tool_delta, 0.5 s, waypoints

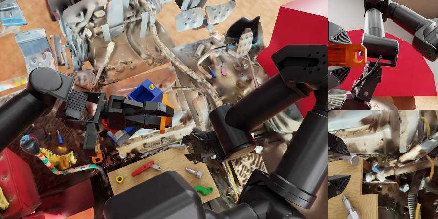R 80 1048 359, -30 93 22, 25 30 -92, 35. L 11 758 346, 100 4 -7, -5 98 -19, 38. Camera 1167, 0 90 44, 100 0 0

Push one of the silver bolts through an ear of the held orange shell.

R511475495467515516501 L500500500500500500462
